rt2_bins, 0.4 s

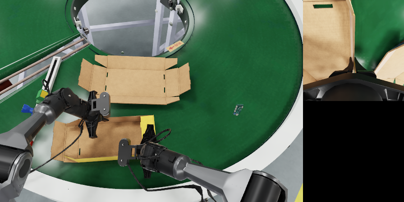R 252 -33 51, 39 4 -92, -92 7 -39, 52. L 369 119 40, 13 -47 -87, 99 6 11, 2. Camera -2 2 850, 48 -6 -88, -2 -100 5

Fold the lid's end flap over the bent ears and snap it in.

0 123 122 125 111 153 169 55 132 130 129 128 125 133 255
